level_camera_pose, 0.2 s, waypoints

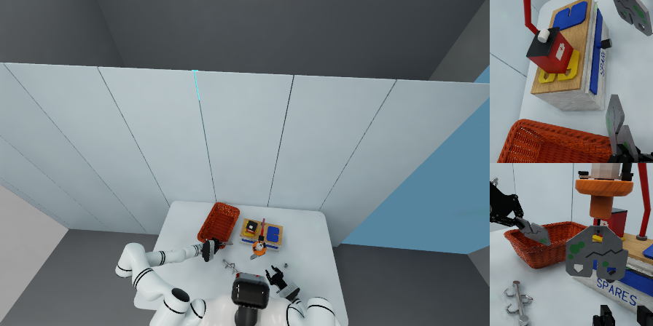R 167 1210 299, -48 38 79, 85 -1 52, 35. L -129 1186 434, 54 73 43, -1 51 -86, 5. Camera 1340, 1 73 68, 100 -2 0
R542802325452538579585499552035 L468796359554573543499551414005

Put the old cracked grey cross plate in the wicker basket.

R542802325452537579585499552036 L464796364549569553504559419000
